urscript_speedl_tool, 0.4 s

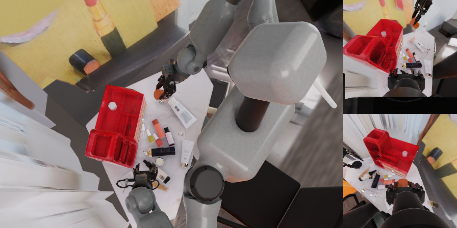R -58 1195 434, -42 90 -12, -28 0 96, 47. L -112 1255 125, -4 83 56, 100 1 5, 60. Camera 1422, 0 96 27, 100 0 0

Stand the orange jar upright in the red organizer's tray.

speedl(in_tool([0.134, -0.013, 0.002, -0.06, 0.47, 0.09]), a=5) # right
rq_move(248) # right
speedl(in_tool([-0.015, 0.027, 0.034, -0.13, -0.14, 0.19]), a=5) # left
rq_move(87) # left
